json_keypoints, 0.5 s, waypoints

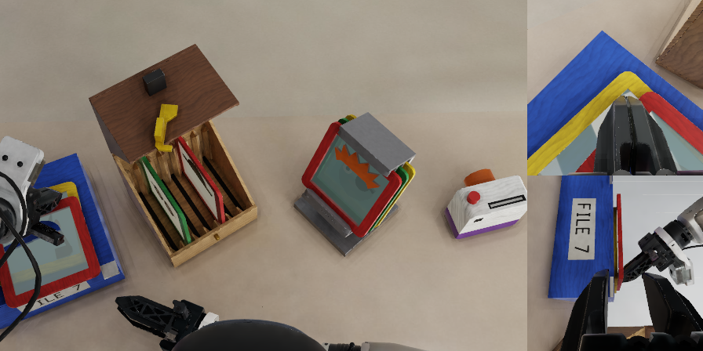R 201 174 84, 30 95 0, -1 0 100, 26. L 336 288 95, 63 -24 -74, -36 -93 0, 0. Camera -3 -3 859, 45 3 -89, 7 -100 1
{"right": {"points": [164.5, 59.4, 84.0, 200.9, 173.7, 61.2, 200.6, 173.8, 107.0]}, "left": {"points": [261.3, 317.4, 183.7, 332.8, 278.9, 94.9, 340.1, 297.5, 94.9]}}

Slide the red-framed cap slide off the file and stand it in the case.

{"right": {"points": [164.5, 59.4, 84.0, 200.9, 173.7, 61.1, 200.6, 173.8, 107.1]}, "left": {"points": [252.5, 306.8, 183.4, 321.4, 264.4, 94.3, 329.7, 282.6, 94.2]}}
